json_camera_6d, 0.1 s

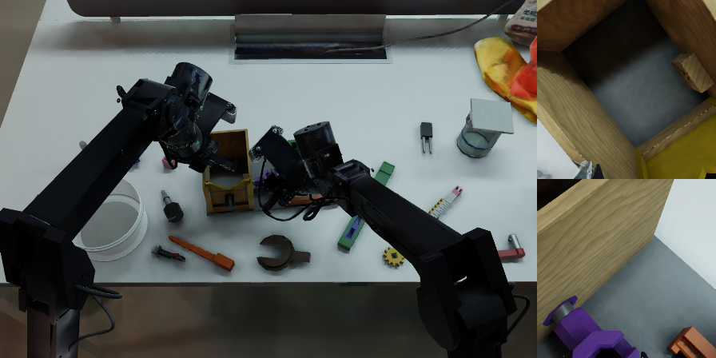R 9 -2 934, -51 -1 86, 65 -66 38, 28. L -121 -31 876, 14 29 95, 87 42 -25, 0. Camera 852, 0 -51 -86
{"right": {"position": [0.009, -0.002, 0.934], "rotation": [-0.563, -0.751, -0.344, 0.649, -0.660, 0.379], "gripper": 0.028}, "left": {"position": [-0.121, -0.031, 0.876], "rotation": [0.474, -0.859, 0.195, 0.870, 0.423, -0.253], "gripper": 0.000}}

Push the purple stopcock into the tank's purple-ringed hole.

{"right": {"position": [0.000, -0.002, 0.933], "rotation": [-0.556, -0.750, -0.359, 0.642, -0.662, 0.387], "gripper": 0.000}, "left": {"position": [-0.121, -0.029, 0.881], "rotation": [0.476, -0.855, 0.207, 0.870, 0.422, -0.255], "gripper": 0.000}}
